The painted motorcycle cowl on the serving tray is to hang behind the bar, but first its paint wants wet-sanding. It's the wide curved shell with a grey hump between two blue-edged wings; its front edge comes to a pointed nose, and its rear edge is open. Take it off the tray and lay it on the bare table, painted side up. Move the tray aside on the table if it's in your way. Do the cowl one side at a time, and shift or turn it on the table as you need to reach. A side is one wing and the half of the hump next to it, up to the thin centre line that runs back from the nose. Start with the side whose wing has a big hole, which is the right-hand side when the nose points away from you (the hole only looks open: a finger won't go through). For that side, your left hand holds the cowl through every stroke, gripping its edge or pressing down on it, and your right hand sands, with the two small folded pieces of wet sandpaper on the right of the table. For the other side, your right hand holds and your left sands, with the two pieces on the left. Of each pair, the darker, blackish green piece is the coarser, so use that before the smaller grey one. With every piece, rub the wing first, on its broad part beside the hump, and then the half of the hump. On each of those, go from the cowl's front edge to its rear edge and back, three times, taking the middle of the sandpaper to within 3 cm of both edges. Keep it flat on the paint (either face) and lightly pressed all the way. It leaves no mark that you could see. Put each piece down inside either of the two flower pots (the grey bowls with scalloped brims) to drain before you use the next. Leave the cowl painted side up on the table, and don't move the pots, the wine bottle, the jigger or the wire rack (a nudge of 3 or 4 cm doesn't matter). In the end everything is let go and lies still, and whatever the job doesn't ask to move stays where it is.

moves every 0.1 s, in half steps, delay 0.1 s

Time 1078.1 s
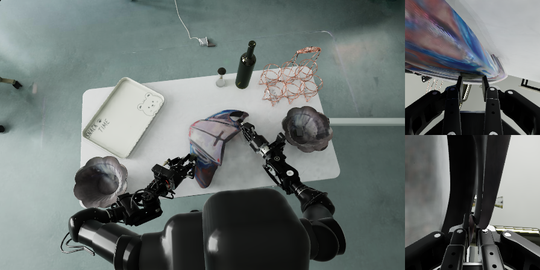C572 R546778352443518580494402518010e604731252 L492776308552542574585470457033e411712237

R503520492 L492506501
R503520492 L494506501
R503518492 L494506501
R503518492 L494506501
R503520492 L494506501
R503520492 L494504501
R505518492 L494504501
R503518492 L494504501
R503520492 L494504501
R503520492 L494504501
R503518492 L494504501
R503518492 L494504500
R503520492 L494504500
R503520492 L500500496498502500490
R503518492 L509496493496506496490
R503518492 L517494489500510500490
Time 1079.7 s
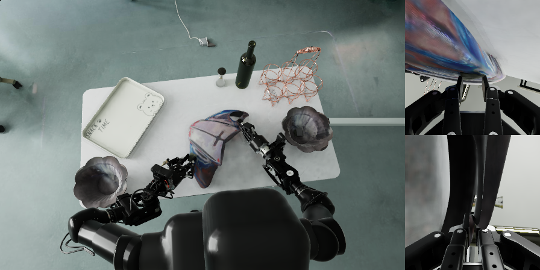C572 R546778352443518580494402518010e604731252 L491776308553542574585469457033e411712237

R503520492 L521490488504512504490
R503520492 L527490486503514506490
R503518492 L527490486503514506490
R503518492 L527490486503512506490
R503520492 L527490486502512504490
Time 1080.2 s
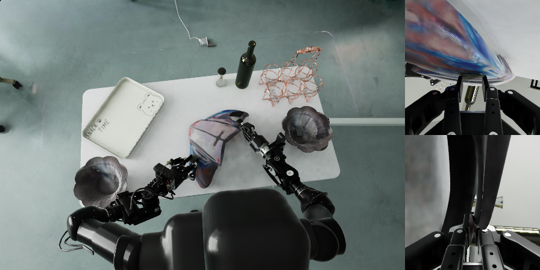C572 R546778352443518580494402518010e604731252 L495775306557543570582474450033e410711238

R503520492 L527490486502514504490
R503518492 L529490486504514504490
R503518492 L532490483504514502490
R503520492 L527492484504512504490
R503520492 L527492484502514504490
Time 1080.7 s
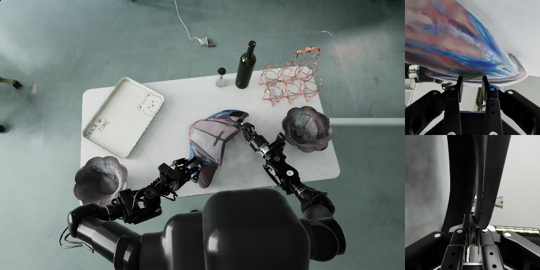C572 R546778352443518580494402518010e604731252 L499774304560545566579480442033e411710241

R503518492 L527492484502514502490
R503518492 L527492484502514504490
R503520492 L528494482502514504490
R503520492 L528494480504514504490
R503518492 L526494482504512504490
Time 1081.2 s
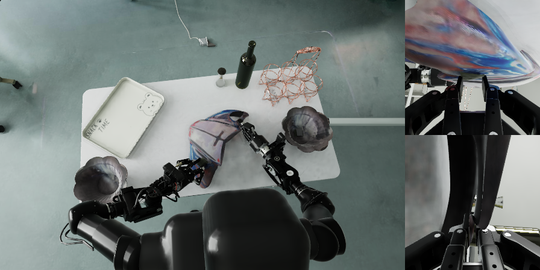C572 R546778352443518580494402518010e604731252 L504773302564546561574485434033e411710243

R503518492 L526494482504512504490
R503520492 L526496480504514504490
R503520492 L526496482504512504490
R503518492 L526496480503512506490
R503518492 L526496480503514506490e506494521
